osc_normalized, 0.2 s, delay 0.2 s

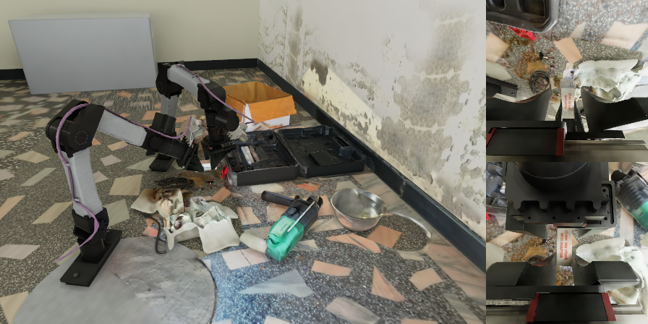R 234 48 140, 75 45 -48, 51 -86 0, 27. L 270 75 147, 10 6 -99, 50 -86 0, 67. Camera 523 -958 729, -12 87 -48, 99 13 0

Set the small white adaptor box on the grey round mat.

[-0.004, -0.162, 0.027, 0.008, -0.004, -0.042, 1.00, -0.017, -0.025, 0.133, -0.049, -0.052, -0.086, -0.51]
